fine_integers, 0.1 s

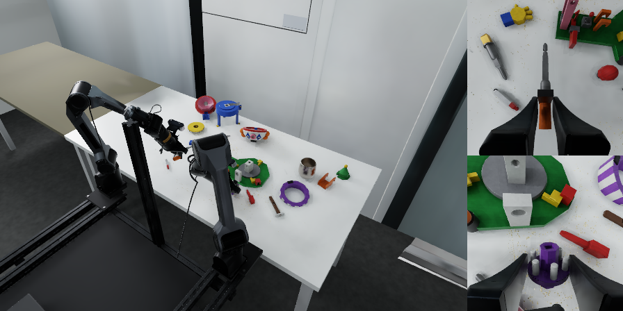R 277 -104 34, 55 -29 -78, -21 -96 20, 48. L 244 165 113, 45 0 -89, 6 -100 3, 17. Camera -458 -636 948, 63 45 -63, 59 -81 1
27737,-10417,3388,27311,-2080,8828,4804,24377,16481,11318,30420,1013,7308,1736

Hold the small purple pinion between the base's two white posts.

27817,-10374,4092,27273,-2259,8939,3598,24380,16458,11330,30416,1010,7309,180
